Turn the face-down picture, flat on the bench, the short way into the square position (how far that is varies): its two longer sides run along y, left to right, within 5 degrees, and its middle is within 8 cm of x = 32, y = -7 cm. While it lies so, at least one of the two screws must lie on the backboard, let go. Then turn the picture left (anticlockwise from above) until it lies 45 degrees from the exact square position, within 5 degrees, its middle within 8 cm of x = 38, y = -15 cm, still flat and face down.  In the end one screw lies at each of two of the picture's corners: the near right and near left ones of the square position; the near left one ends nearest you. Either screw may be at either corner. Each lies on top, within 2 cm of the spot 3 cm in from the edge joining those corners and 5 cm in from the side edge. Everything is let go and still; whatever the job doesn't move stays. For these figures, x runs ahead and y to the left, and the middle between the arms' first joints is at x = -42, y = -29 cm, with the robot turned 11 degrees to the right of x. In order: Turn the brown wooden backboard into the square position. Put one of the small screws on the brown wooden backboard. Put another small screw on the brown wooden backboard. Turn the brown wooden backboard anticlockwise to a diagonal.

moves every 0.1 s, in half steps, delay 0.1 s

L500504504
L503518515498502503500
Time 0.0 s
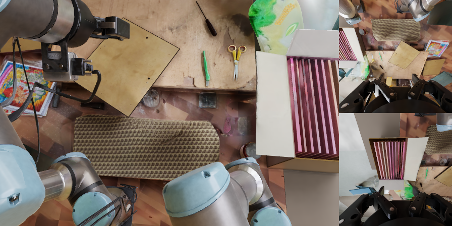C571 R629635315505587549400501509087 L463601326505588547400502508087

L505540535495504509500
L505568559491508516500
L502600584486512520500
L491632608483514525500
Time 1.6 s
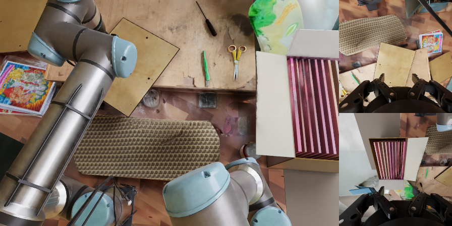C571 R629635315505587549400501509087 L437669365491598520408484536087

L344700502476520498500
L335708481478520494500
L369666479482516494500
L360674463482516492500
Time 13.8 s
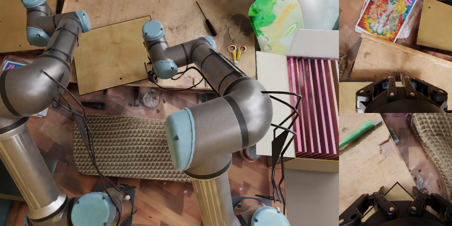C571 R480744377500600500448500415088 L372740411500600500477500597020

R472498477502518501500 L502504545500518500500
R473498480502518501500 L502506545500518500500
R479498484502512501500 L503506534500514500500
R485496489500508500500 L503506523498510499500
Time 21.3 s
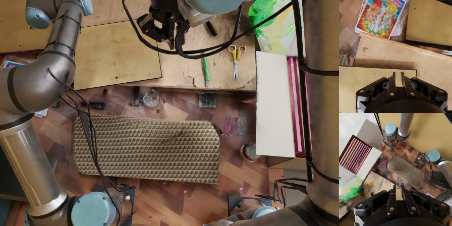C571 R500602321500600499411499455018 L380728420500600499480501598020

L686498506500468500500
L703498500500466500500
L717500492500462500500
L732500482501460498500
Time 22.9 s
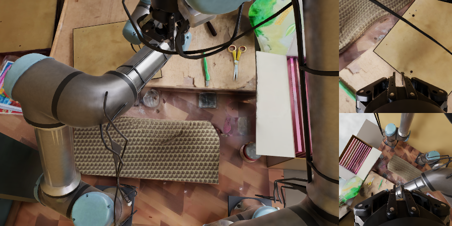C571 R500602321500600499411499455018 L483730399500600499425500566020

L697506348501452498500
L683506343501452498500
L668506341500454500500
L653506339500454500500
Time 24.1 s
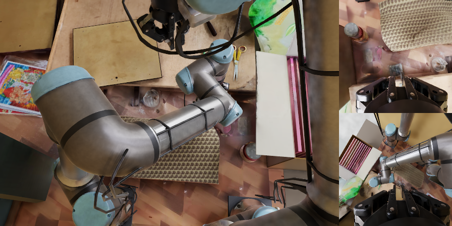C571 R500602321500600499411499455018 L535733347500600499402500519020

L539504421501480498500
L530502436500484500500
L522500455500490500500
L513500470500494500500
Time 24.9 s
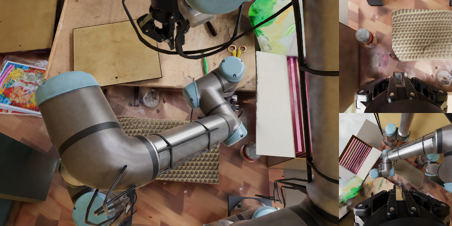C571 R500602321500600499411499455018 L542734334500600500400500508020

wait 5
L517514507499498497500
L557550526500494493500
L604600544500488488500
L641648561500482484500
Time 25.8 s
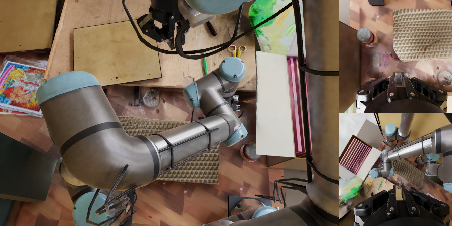C571 R500602321500600499411499455018 L544736335501600500400501507020

L652672565499480481500
L630658555500482484500
L592618537500488488500
L554576522500492493500
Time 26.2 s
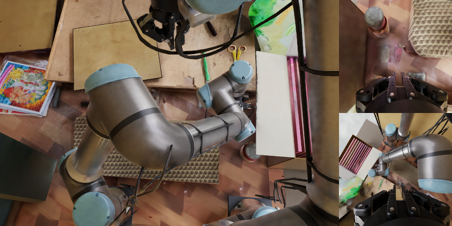C571 R500602321500600499411499455018 L561753342508600500400508500020

L529544510
L513524505
L506514501
L504508500
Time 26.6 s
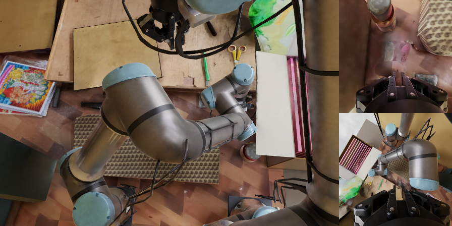C571 R500602321500600499411499455018 L565760344511599501401511497020

L502506501
hold
hold
hold
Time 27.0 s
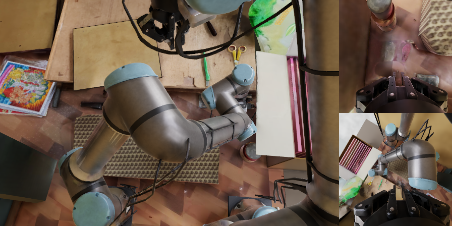C571 R500602321500600499411499455018 L566761344511599500401511497020

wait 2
L500508500
L500516500
L500524500
L502528501
L502530501
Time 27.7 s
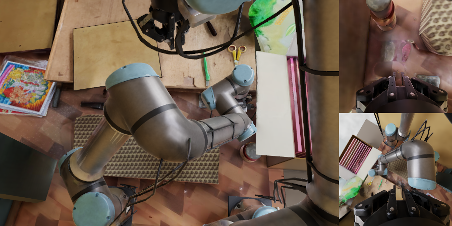C571 R500602321500600499411500455018 L566762344511599500401511497020

L503528499
L503526499
L503524499
L503522499
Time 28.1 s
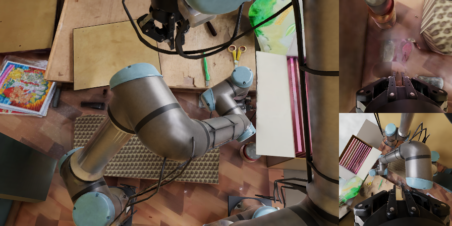C571 R500602321500600499411500455018 L566766344511599500401511497020

L503520499
L502518501
L502516501
L502514501
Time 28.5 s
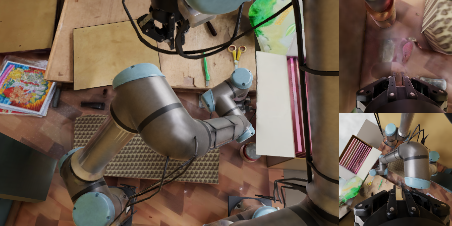C571 R500602321500600499411500455018 L566768344511599500401511497020

L502512501
L502510501
L502510501
L502510501
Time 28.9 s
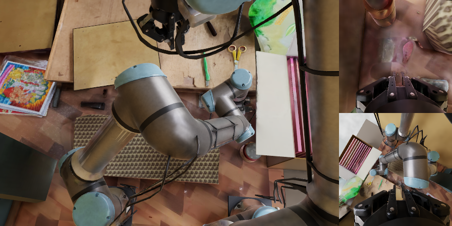C571 R500602321500600499411500455018 L566769344511599500401511497020

L502510501
L502508501
L502506501
L502506501
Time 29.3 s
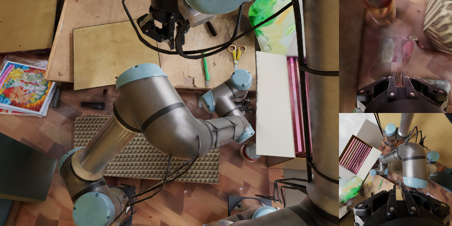C571 R500602321500600499411500455018 L566771344511599500401511497020

L503506499
L501508498
L501506498
L501506498
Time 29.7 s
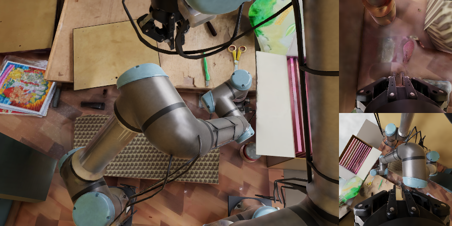C571 R500602321500600499411500455018 L567771344511599500401511497020

L500506500
L500508500
L500506500
hold
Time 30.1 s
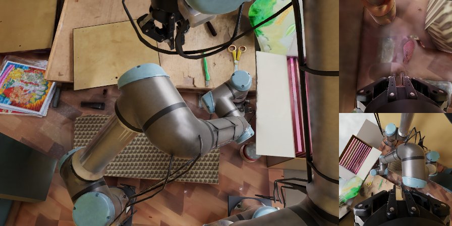C571 R500602321500600499411500455018 L567772344511599500401511497020

hold
hold
hold
L500500500500500500480
L500500500500500500480
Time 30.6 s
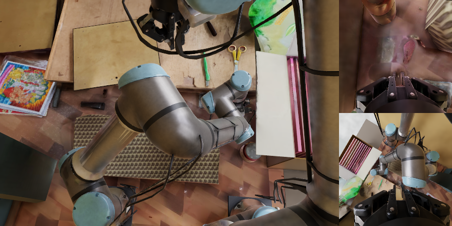C571 R500602321500600499411500455018 L567772344511599500401511497020

L500500500500500500480
hold
L498500499500500500486
hold
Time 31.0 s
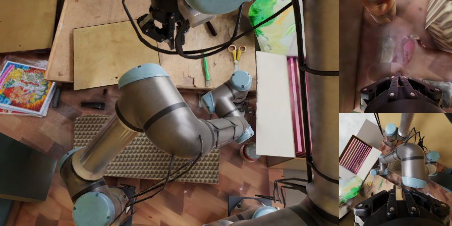C571 R500602321500600499411500455018 L567773344511599500401511497004

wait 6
L500488500
L500476500
L500470500
L500460500
L499454502
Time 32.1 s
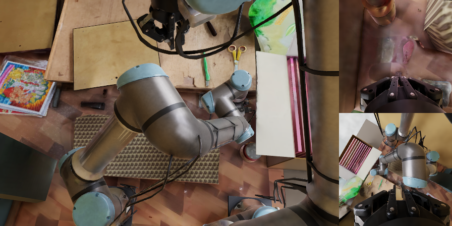C571 R500602321500600499411500455018 L566771344511599500401511497004

L499450502
L499448502
L499448502
L495448501
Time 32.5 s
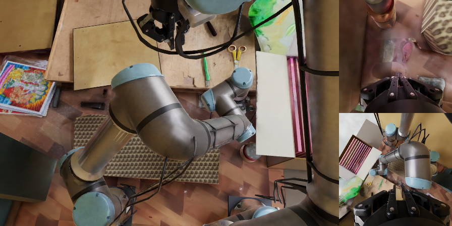C571 R500602321500600499411500455018 L566766344511599500401511497004

L491448504500498500497
L486448504500496500497
L484450504500494500497
L484450504500492500497
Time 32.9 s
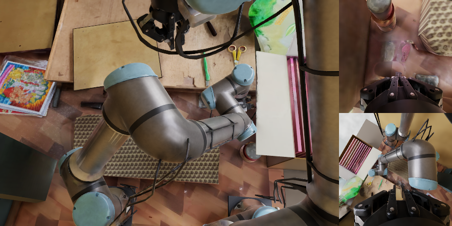C571 R500602321500600499411500455018 L565760344511599500401511497004

L483450506500492500497
L485456505500492500497
L484456504500494500497
L484456504500494500497
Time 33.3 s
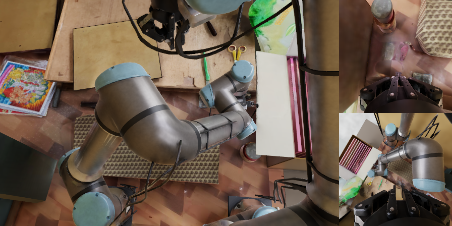C571 R500602321500600499411500455018 L563754344510599500401510494003

L483454506500494500497
L483452506500492500497
L483450506500492500497
L481450505501492498497
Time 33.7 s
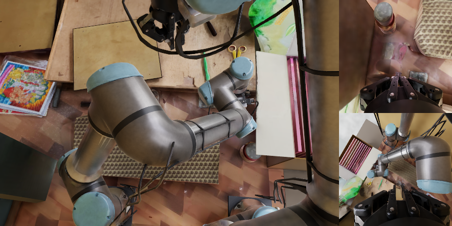C571 R500602321500600499411500455018 L561749345510599501401510491003

L484456504501494498497
L484456504501494498497
L484456504500494500497
L483454506500492500497
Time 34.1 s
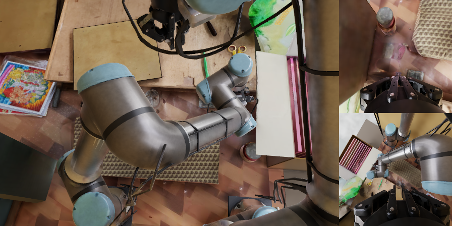C571 R500602321500600499411500455018 L559744345510599501401511488003

L483452506500492500497
L481450505500492500497
L481450505500492500497
L484456504500494500497
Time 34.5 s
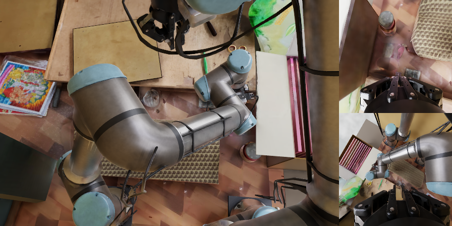C571 R500602321500600499411500455018 L557739345510599501402510485003

L488468505
L494478503
L496486502
L498492503
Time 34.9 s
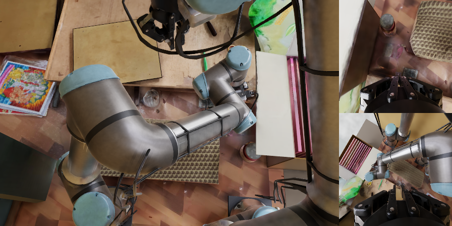C571 R500602321500600499411500455018 L556735345510599501402510483003

L499494502
L501496503
hold
hold
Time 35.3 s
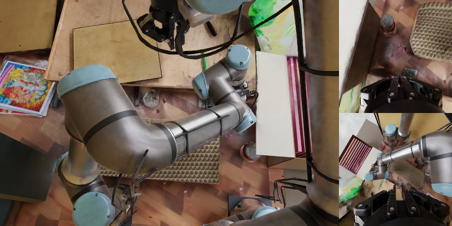C571 R500602321500600499411500455018 L555734346510599501402510483003

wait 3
L479502516500498500497
L422496554500492500497
L337490602500482500497
L243484645500474500497
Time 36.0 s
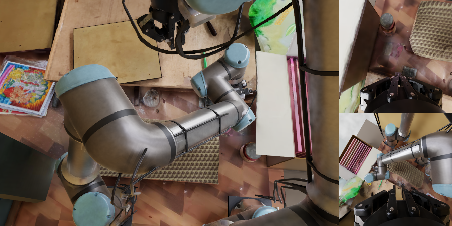C571 R500602321500600499411500455018 L552734348510599502402510482003

L271484624500476500497
L213482629500472500497
L282486589500478500497
L232484588500474500497
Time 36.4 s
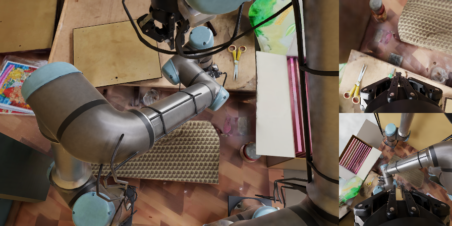C571 R500602321500600499411500455018 L524732365510599503405510472003

L297488560500480500497
L257486556500476500497
L254488542500476500497
L281488531500480500497
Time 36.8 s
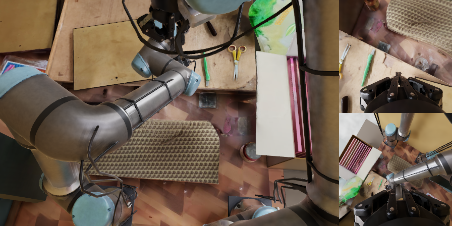C571 R500602321500600499411500455018 L496730374510599504408510463003

L339492518500484500497
L399496506500490500497
L446498501
L475498499
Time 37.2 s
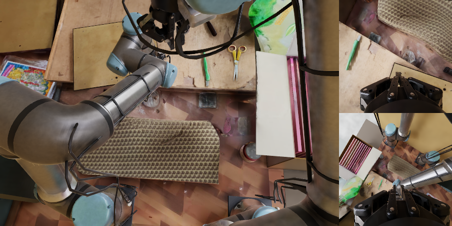C571 R500602321500600499411500455018 L474729377509599505411510456003

L488500500
L494500499
hold
hold
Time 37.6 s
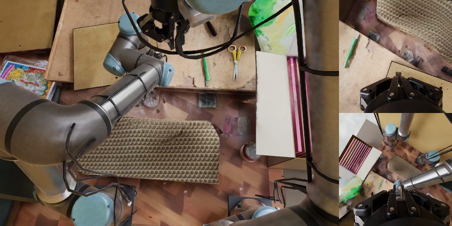C571 R500602321500600499411500455018 L472729377509599505411510455003

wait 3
L502510501
L500520500
L498528499
L497534498
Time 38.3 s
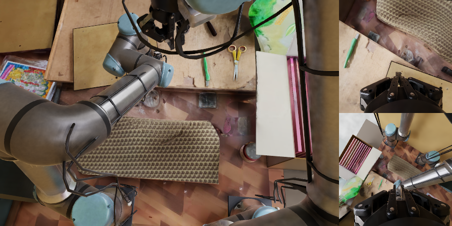C571 R500602321500600499411500455018 L472730377509599505411511455003

L497534498
L498530499
L497526501
L498520499
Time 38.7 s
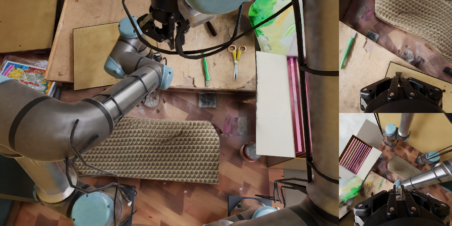C571 R500602321500600499411500455018 L471733377509599505411511455003

L498516499498500499515
L498510499498500499515
L498508499498500499515
L498506499500500500515
